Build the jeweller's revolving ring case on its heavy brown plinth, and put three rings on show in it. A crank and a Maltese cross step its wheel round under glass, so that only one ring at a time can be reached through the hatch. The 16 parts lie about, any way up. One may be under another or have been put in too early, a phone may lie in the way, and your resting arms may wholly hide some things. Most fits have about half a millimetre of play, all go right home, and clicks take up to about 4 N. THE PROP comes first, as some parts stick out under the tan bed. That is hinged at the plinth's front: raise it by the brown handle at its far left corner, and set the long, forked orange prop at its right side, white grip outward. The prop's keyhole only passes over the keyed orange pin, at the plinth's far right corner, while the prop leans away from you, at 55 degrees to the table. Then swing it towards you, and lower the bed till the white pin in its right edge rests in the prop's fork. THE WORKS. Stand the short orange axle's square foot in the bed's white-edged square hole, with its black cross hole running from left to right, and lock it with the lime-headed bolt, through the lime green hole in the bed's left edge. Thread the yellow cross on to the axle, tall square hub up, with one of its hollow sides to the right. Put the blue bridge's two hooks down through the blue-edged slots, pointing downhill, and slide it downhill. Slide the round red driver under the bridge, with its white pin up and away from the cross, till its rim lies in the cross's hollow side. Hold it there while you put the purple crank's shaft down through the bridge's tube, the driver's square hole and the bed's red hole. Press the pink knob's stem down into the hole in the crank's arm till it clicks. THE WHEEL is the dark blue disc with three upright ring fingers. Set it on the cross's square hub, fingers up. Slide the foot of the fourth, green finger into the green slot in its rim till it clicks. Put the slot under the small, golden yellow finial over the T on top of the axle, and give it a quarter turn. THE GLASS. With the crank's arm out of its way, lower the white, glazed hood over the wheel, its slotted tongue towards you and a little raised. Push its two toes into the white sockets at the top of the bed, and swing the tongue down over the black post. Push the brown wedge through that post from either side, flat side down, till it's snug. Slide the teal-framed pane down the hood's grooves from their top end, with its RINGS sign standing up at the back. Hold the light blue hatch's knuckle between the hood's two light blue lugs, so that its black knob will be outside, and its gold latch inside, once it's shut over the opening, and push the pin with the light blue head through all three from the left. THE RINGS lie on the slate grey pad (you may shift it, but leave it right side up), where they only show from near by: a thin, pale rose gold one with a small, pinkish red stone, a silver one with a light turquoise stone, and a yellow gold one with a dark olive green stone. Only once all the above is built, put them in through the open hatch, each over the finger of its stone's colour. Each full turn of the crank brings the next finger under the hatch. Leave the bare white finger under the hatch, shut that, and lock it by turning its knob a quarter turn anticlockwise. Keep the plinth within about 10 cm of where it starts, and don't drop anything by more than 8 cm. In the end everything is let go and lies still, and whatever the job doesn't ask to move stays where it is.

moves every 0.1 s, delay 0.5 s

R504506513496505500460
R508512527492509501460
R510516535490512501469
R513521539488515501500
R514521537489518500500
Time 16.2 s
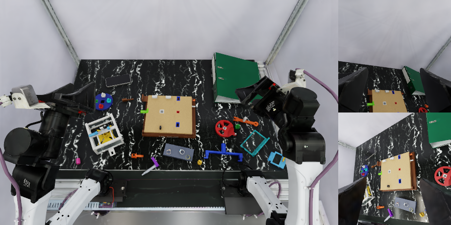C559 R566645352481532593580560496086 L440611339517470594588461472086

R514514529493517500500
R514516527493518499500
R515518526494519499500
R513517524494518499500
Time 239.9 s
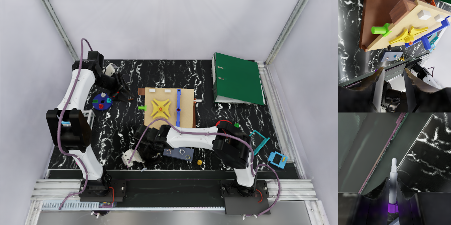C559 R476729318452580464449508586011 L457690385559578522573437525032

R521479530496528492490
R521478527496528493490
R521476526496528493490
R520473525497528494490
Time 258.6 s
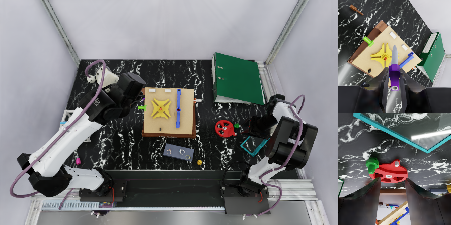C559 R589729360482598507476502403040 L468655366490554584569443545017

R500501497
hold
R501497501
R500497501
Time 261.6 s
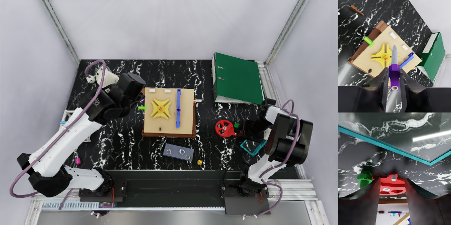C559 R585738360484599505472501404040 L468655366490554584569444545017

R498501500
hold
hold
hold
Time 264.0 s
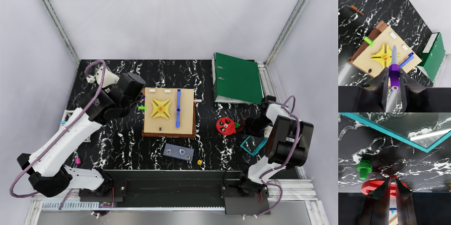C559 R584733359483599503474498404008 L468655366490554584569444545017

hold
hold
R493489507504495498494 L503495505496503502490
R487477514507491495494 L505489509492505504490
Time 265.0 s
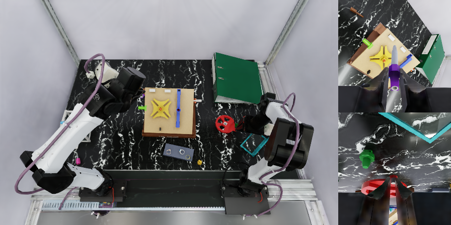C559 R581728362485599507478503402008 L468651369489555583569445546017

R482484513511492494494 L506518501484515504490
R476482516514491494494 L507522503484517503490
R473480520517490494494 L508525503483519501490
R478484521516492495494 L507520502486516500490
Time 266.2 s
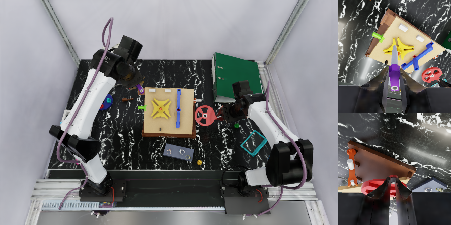C559 R556710368490594533520534408008 L469663382500582557587471541017

R495509522509500500494 L510513501495512494490
R496514521508500500494 L508513501495511494490
R495516519506501499494 L507511501496509495490
R495514518505501499494 L508510500497507496490
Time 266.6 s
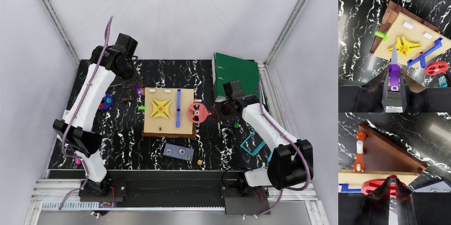C559 R548708372487589543528545416008 L467669385507587548590474535017

R495511518505501499494 L510508500498506496490
R494510516505501500494 L509506499498505496490
R493510515504501500494 L509505499499504496490
R493510514504501500494 L508505499499504496490
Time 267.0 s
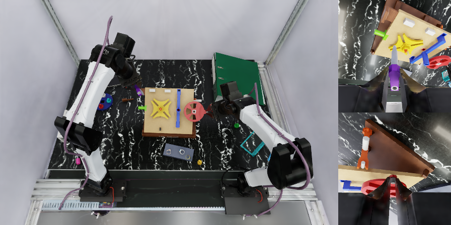C559 R545709374485587548530550419008 L467671386512589544591473530017

R495509513503502500494 L507504499499503497490
R497507512504502500494 L505500499500502498490
R499505511504502500494 L503497500
R499505511504502500494 L501498500
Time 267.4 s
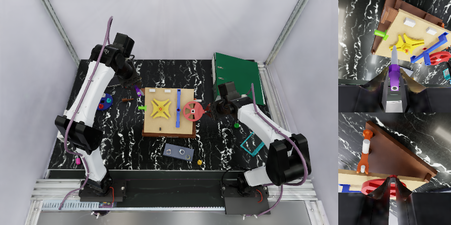C559 R544711376485586549530551419008 L467672386514590542592473528017

R499505510504502500494 L501498499
R500505510503502499494
R500505509503502499494
R500504508
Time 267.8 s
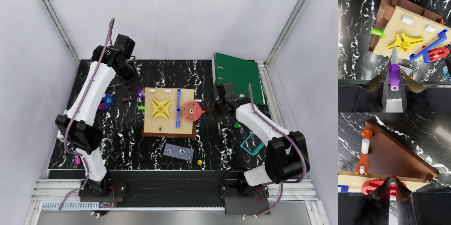C559 R543712377485586548530551419008 L469674386517590540592471527017

R499501505
R499499503
hold
hold
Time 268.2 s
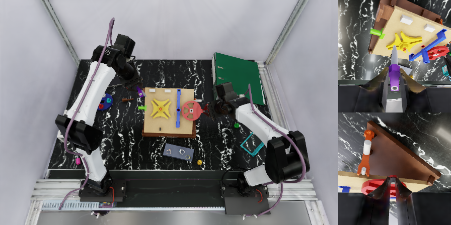C559 R543713378486586550530552420008 L469674386517590540592470526017

hold
hold
R499501499
R497501499
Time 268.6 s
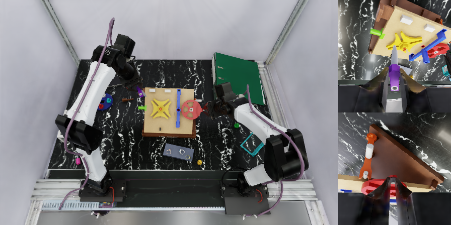C559 R542713379487585552529553421008 L469674386517590540592470526017

R495501500
R493501500
R493501501
R492499502500500501494
R491497503
R490496504
R485495505
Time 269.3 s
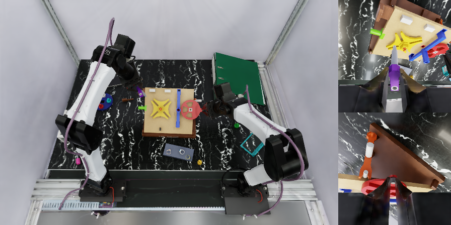C559 R541714379487585552530553421008 L469674386517590540592470526017

R482493506
R480492508
R482492508
R487492508
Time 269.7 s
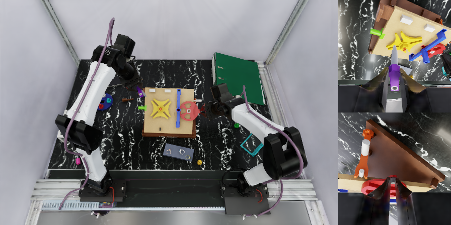C559 R539715378486585550530552420008 L469674386517590540592470526018

R490491508
R491491508
R490492508
R491492507
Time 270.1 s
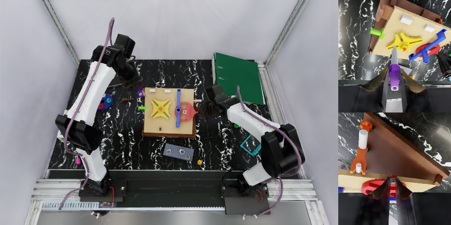C559 R534716378486586549531551420008 L469674386517590541592470526018

R493493506
R494493506
R494493506
R494492506
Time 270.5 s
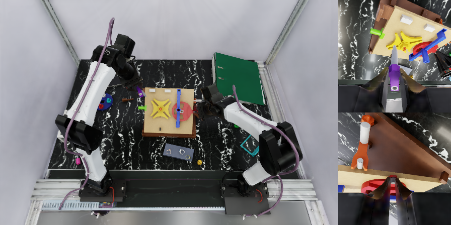C559 R531716378486586550530552420008 L469674386517590540592470526018

R494493506
R496493506
R497493506
R498493506
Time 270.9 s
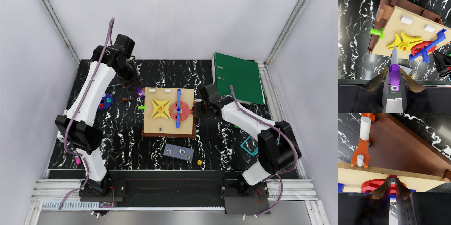C559 R529716379486586550530552420008 L469674386517590540592470526018

R498493506
R498493505
R499494505
R500496502
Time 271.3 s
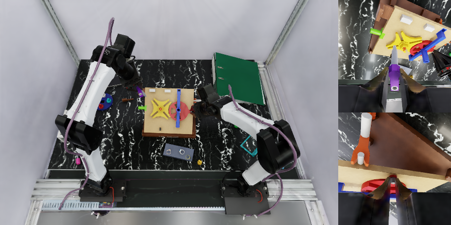C559 R528716379486585550530552420008 L469674386517590541592470526018

hold
hold
R501500498
R501501498
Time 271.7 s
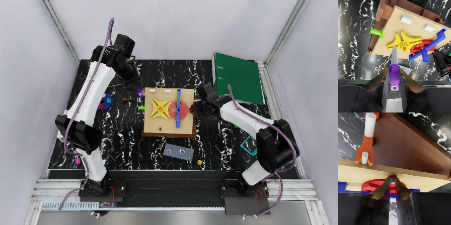C559 R527715380486585551529553420008 L469674386517590541592470526018

R501500498
hold
hold
hold
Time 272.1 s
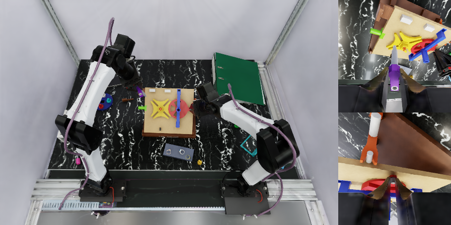C559 R527714381486584552529554421008 L469674386517590541592470526018

hold
hold
L513500495502503504490
L527499489505505509490
L533499487506506511490
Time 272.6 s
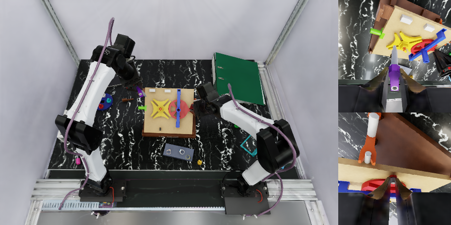C559 R527714380486585551529553420008 L469674386517590541592470526018

L535499485508505513490
L530501487509503514490
L522504491508501514490
L524505489510502514490
L526507489511502514490
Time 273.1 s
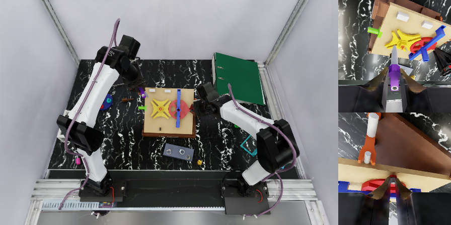C559 R527714380486585551529553420008 L475673383516589542594473521018

L524509491511501513490
L527511489513502512490
L528513489514502511490
L525515492514501510490
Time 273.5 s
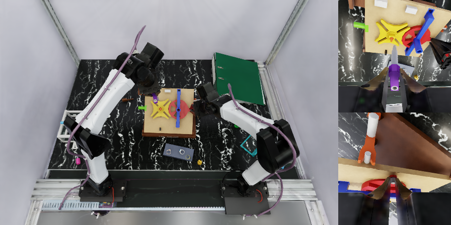C559 R527714380486585551529553420008 L487671376512586549598481510018

L524513492515501508490
L522512494515500506490
L518511495515500505490
L511507499512499503490
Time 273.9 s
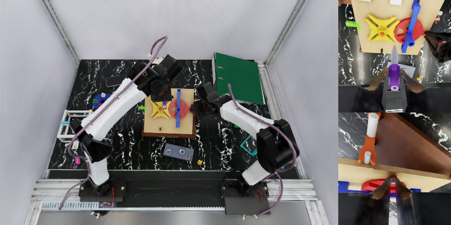C559 R527714380486585551529553420008 L497671369508581558599490501018

L508506501511498502490
L506506502510498501490
L505508502509498502490
L503508502507498502490
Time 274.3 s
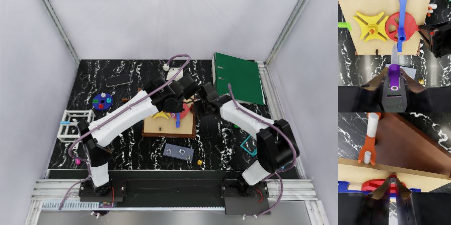C559 R527714380486585551529553420008 L506675362506575566600498494018

L503508503506498502490
L501510505506498502490
L499511505505498502490
L498511508504498502490
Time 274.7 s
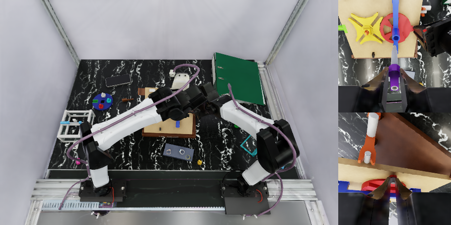C559 R527714380486585551529553420008 L510676359506570571600500492018

L498509510504498501490
L497508510504498501490
L497508508503498502490
L496506508503498502490
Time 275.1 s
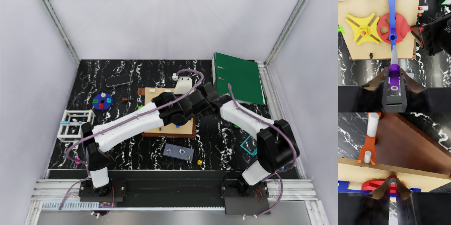C559 R527714380486585551529553420008 L512678358506567574600501491018

L496505507503498502490
L495505507503498503490
L494505507503498503490
L494506507503498503490
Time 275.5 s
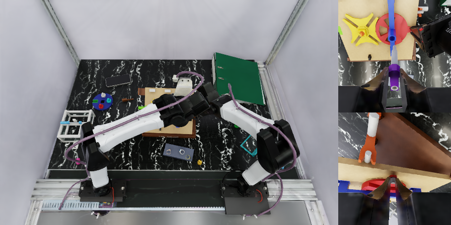C559 R527714380486585551529553420008 L513679359507566574600500491018

L495505506502499503490
L496502505
L497499504
L498500502
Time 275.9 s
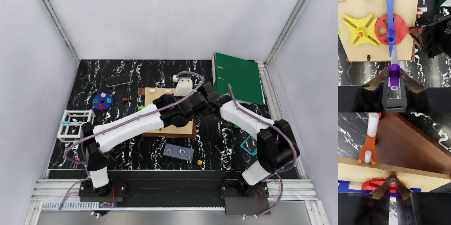C559 R527714380486585551529553420008 L513679359507566575600499491018

hold
hold
hold
hold
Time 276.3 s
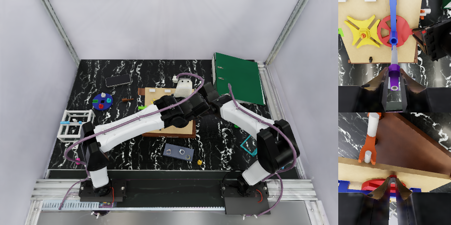C559 R527714380486585551529553420008 L512681360505565576600501493018

L500502501
L500504502
L500505503
L501506504
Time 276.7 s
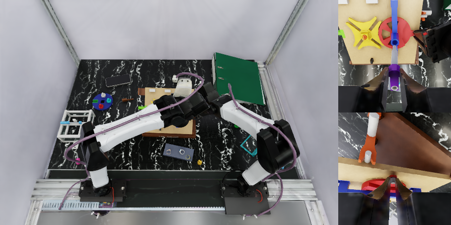C559 R527714380486585551529553420008 L512681361504564577600502493018

L502505504
L503505504
L503505504
L503505503
L503506503
L503506502
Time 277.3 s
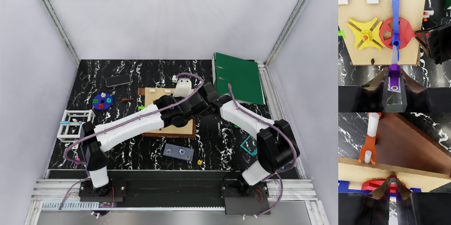C559 R527714380486585551529553420008 L511682362504564577600503493018

L503506502
L503506502
L503506502
L504507502
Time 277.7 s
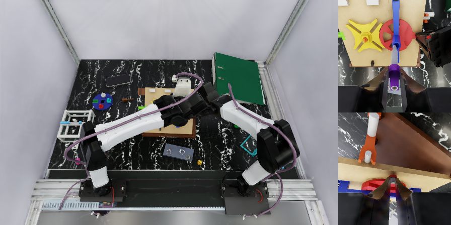C559 R527714380486585551529553420008 L511683363504564577600503493018

L504507502
L504507502
L504506502
L504506502
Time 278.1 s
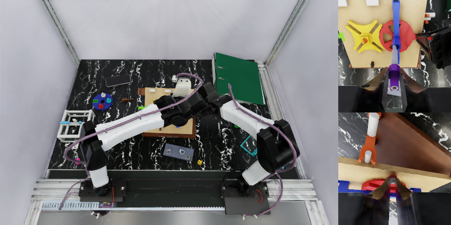C559 R527714380486585551529553420008 L511684364503564577600503493018

L504506502
L504506502
L504506502
L504506502
L504506502
L504506502
L504506502
L504506502
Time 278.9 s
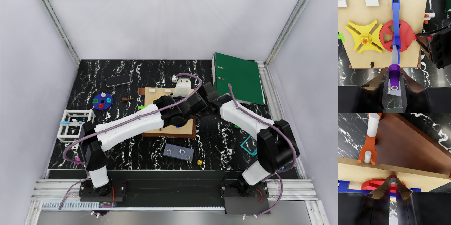C559 R527714380486585551529553420008 L511684364504563577600503492018

L504506502
L504504499
L504501498
L504498496
L504496494
L504493492
L504491490
L504488488
L503488486
L502493488
L501498491
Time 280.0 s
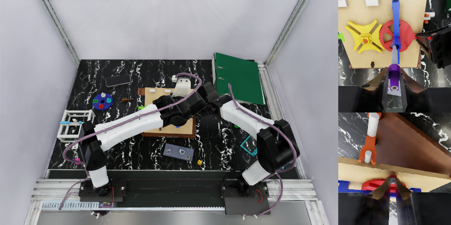C559 R527714380486585551529553420008 L511684364504564577600503492018

L501502493499501502490
L501503495
L502505495
L501506496
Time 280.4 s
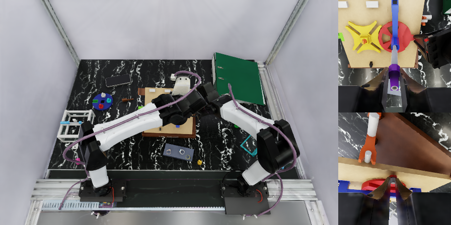C559 R527714380486585551529553420008 L511681364505563577600500493018

L501507497
L500506498
L500505498
L500506498
L500506497
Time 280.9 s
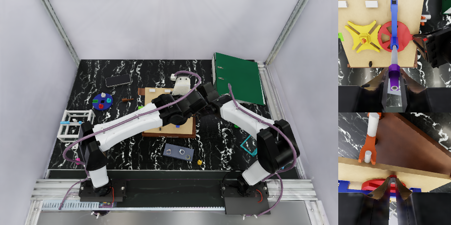C559 R527714380486585551529553420008 L511681363505563577600499493018

L500506497
L500505498
L500506498
L500507499
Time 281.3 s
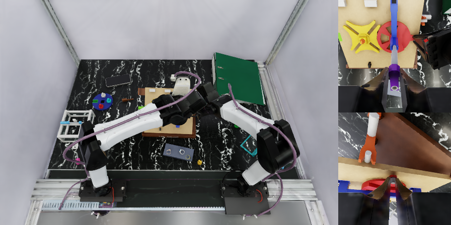C559 R527714380486585551529553420008 L512683364505564577600499494018

L500508500
L501508500
L501508500
L500508500
